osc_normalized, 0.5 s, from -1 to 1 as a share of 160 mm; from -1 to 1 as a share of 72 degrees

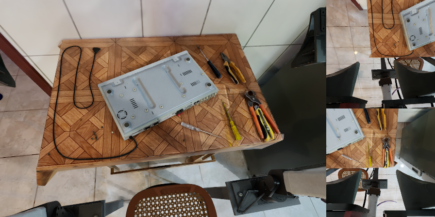R 274 -353 314, 50 -1 -86, -1 -100 1, 87. L 279 360 305, 47 2 -88, 1 -100 -1, 87. Camera 46 58 589, 44 -12 -89, -13 -99 7

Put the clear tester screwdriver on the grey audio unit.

[0.000, 0.000, 0.000, 0.000, 0.000, 0.000, -1.00, -0.026, -0.367, -0.141, 0.000, 0.011, -0.119, 0.14]
